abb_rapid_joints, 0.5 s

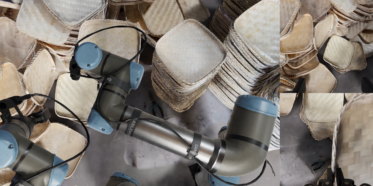R joints -41 -100 -76 -93 81 -18, 507 58 549, 16 -7 -99, 91 -38 17, 9. L joints -50 -62 -97 -88 74 35, 407 330 676, 48 2 -88, 2 -100 -1, 87. Camera 116 53 1541, 27 -10 -96, -33 -94 0
T_ROB_R: MoveAbsJ [-41.0,-99.7,-75.7,-93.2,81.0,-18.3], vmax, fine, tool0;
T_ROB_R: g_MoveTo 9.1;
T_ROB_L: MoveAbsJ [-50.5,-61.7,-97.3,-88.1,74.4,35.2], vmax, fine, tool0;
T_ROB_L: g_MoveTo 87.3;

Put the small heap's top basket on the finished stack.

T_ROB_R: MoveAbsJ [-45.5,-97.0,-76.9,-95.1,81.6,-14.6], vmax, fine, tool0;
T_ROB_R: g_MoveTo 0.2;
